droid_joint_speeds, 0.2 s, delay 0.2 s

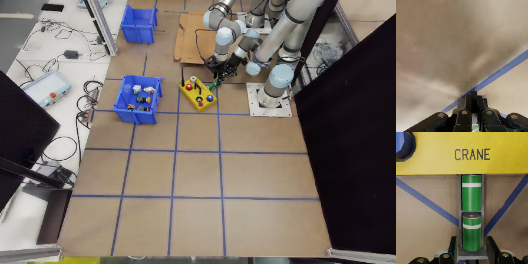R joints 143 -53 82 -119 -90 17, 320 265 65, -1 0 -100, 59 -81 -1, 37. L joints -117 -97 -158 2 122 120, 280 232 29, 45 35 -82, -60 80 1, 9. Camera 465 1133 1020, -3 -46 -89, -100 -1 3

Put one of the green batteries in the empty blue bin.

[0.00, 0.06, 0.04, -0.10, 0.00, 0.00, 0.59, 0.00, 0.00, 0.00, 0.00, 0.00, 0.00, 1.00]
